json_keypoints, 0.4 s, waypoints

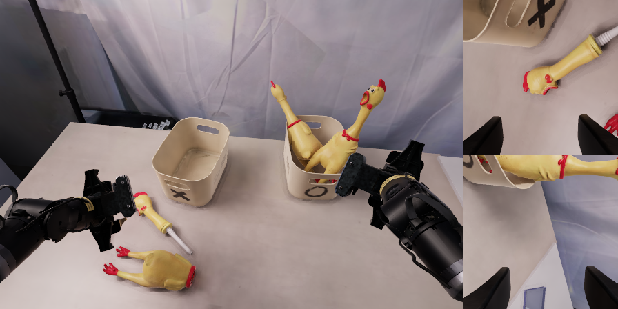R 359 -294 294, 76 -31 -58, 53 -23 82, 57. L 293 276 183, 61 -3 -79, -75 -35 -57, 58. Camera -21 -25 727, 68 8 -73, 12 -99 0
{"right": {"points": [268.3, -256.2, 363.4, 338.6, -284.5, 262.7, 379.2, -302.6, 325.7]}, "left": {"points": [219.3, 278.8, 277.8, 263.8, 262.0, 160.9, 321.9, 289.3, 205.0]}}

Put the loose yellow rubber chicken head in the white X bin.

{"right": {"points": [205.3, -289.4, 359.2, 291.0, -279.9, 267.2, 314.7, -335.0, 316.3]}, "left": {"points": [275.4, 253.9, 245.1, 287.9, 256.5, 119.6, 357.7, 241.3, 150.3]}}
